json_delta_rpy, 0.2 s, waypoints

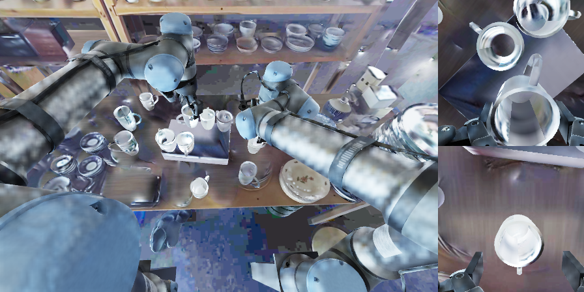R 519 -203 132, 0 0 -100, 100 1 0, 81. L 554 74 238, 0 0 -100, 77 64 0, 64. Camera 69 -3 763, 53 -4 -85, -4 -100 2

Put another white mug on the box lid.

{"right": {"position": {"x": -1.2, "y": -2.9, "z": -9.1}, "rotation": {"roll": 0.0, "pitch": -0.3, "yaw": 0.3}, "grip": 0.93}, "left": {"position": {"x": 3.8, "y": -2.5, "z": -17.6}, "rotation": {"roll": 0.0, "pitch": 0.2, "yaw": 0.1}, "grip": 0.27}}
